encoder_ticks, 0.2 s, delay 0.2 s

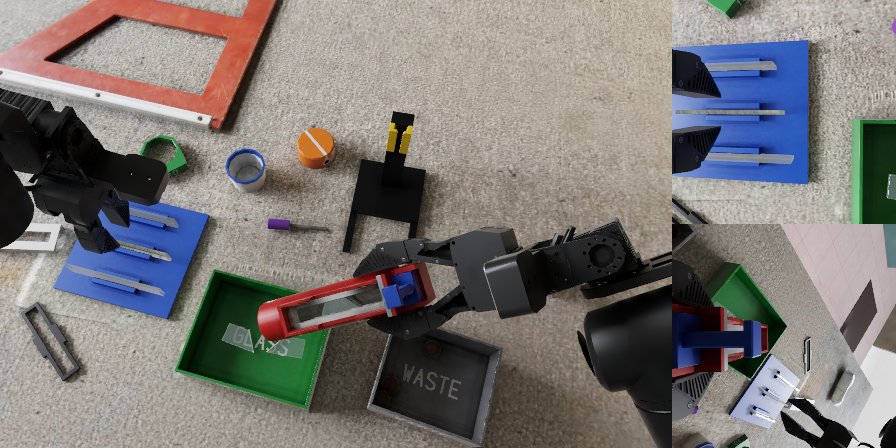R joints -24 -40 28 -118 -8 9 85, 335 -3 171, -24 77 -60, 81 50 32, 52. L joints -70 82 -81 -125 -10 46 -83, 362 378 82, 0 10 -99, -100 0 0, 28. Camera 157 -5 761, 40 10 -91, 25 -97 0
1779,1594,2368,706,1959,2150,3011,52,1248,2975,1129,625,1936,2567,1103,28

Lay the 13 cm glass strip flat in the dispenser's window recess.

1608,1621,2517,638,2072,2321,3069,38,1248,2975,1129,625,1936,2567,1103,28
